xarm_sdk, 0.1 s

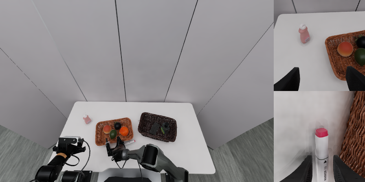R 220 65 22, 49 1 -87, 83 28 48, 28. L 170 308 281, 79 1 -62, 0 -100 -2, 65. Camera -64 -50 1000, 66 0 -75, 1 -100 1
right.set_servo_cartesian([220.3, 65.0, 21.5, 151.3, 7.6, 104.5])
right.set_gripper_position(242)
left.set_servo_cartesian([169.6, 307.8, 281.3, -178.5, -51.7, -1.3])
left.set_gripper_position(550)

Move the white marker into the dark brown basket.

right.set_servo_cartesian([220.3, 66.7, 19.5, 151.3, 7.3, 104.8])
right.set_gripper_position(245)
left.set_servo_cartesian([169.7, 307.6, 281.2, -178.3, -51.7, -1.4])
